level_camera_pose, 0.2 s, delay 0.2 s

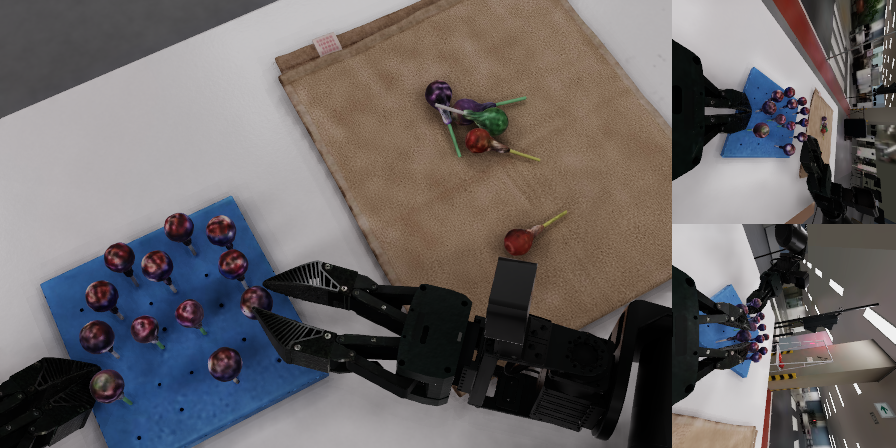R -56 667 228, -96 6 29, 30 17 94, 24. L -215 718 176, 52 62 59, 74 3 -68, 0. Camera 745, 0 91 41, 100 0 0
R486667307404506529530517594024 L446680294552562559574503432000

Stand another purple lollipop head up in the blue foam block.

R489668307405507529530517594000 L446684292551564557574501433000
